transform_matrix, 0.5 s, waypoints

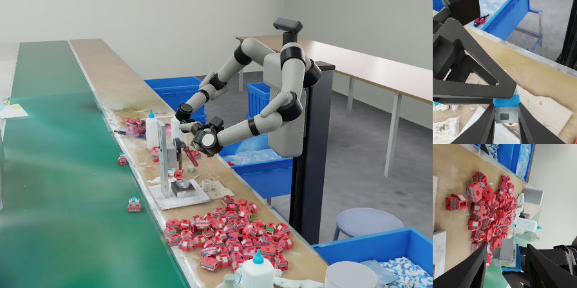R 318 25 188, -24 89 -38, -15 35 92, 38. L 334 47 193, -54 -63 -56, -59 76 -27, 21. Camera 940 1687 853, -33 -88 -34, -93 36 0
right matrix: -0.959 -0.153 -0.239 0.318 -0.279 0.355 0.892 0.025 -0.052 0.922 -0.383 0.188; gripper: 0.038
left matrix: -0.598 -0.592 -0.540 0.334 -0.185 0.758 -0.626 0.047 0.780 -0.275 -0.563 0.193; gripper: 0.021

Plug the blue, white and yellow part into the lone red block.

right matrix: -0.980 0.046 -0.192 0.323 -0.160 0.393 0.906 -0.010 0.117 0.919 -0.378 0.197
left matrix: -0.548 -0.675 -0.494 0.330 -0.325 0.716 -0.618 0.060 0.771 -0.178 -0.612 0.181; gripper: 0.000
